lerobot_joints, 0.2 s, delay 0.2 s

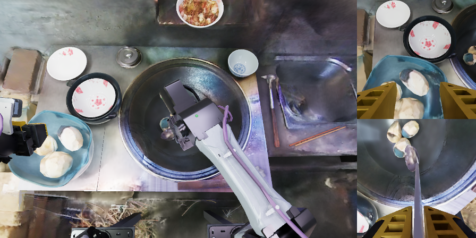R joints 31 103 98 -74 0 95, 323 -36 180, 17 10 -98, -89 -42 -20, 8. L joints 35 78 81 -57 27 31, 321 358 268, 68 -7 -72, -10 -99 0, 43. Camera 152 -11 789, 33 -3 -94, -2 -100 2
{"right_j1.pos": 30.6, "right_j2.pos": 103.1, "right_j3.pos": 98.3, "right_j4.pos": -73.9, "right_j5.pos": -0.4, "right_j6.pos": 95.4, "right_grip.pos": 8, "left_j1.pos": 34.5, "left_j2.pos": 78.3, "left_j3.pos": 81.0, "left_j4.pos": -56.9, "left_j5.pos": 26.5, "left_j6.pos": 31.3, "left_grip.pos": 47}

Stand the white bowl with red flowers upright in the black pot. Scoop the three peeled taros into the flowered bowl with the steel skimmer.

{"right_j1.pos": 29.9, "right_j2.pos": 103.4, "right_j3.pos": 99.7, "right_j4.pos": -78.8, "right_j5.pos": 0.2, "right_j6.pos": 96.6, "right_grip.pos": 0, "left_j1.pos": 56.9, "left_j2.pos": 85.5, "left_j3.pos": 85.6, "left_j4.pos": -74.6, "left_j5.pos": 52.9, "left_j6.pos": 70.6, "left_grip.pos": 47}
